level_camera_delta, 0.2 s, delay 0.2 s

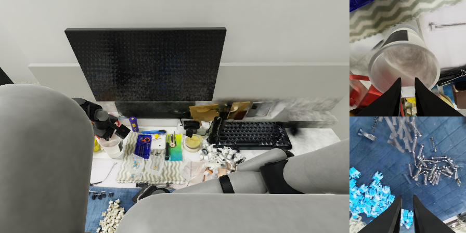R -85 685 171, 0 100 1, -75 0 67, 14. L -285 595 427, -9 100 1, -38 -2 -93, 16. Base. Camera 715, 0 74 68, 100 0 0

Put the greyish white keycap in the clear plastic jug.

R499509498500500500501 L499514500500500500484
